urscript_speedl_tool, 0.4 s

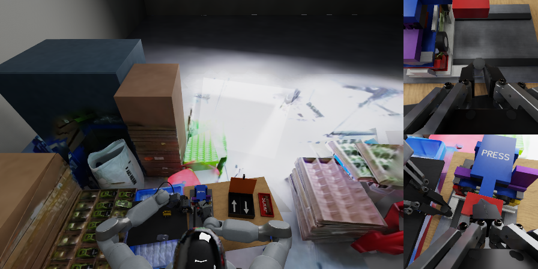R -11 1269 551, -20 69 70, 96 0 28, 0. L -79 1331 538, 64 77 1, 2 -1 -100, 16. Camera 1436, 0 71 71, 100 0 0

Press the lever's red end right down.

speedl(in_tool([0.056, 0.002, -0.026, -0.01, 0.05, 0.01]), a=5) # right
rq_move(255) # right
speedl(in_tool([0.000, 0.000, 0.000, 0.00, 0.00, 0.00]), a=5) # left
rq_move(237) # left
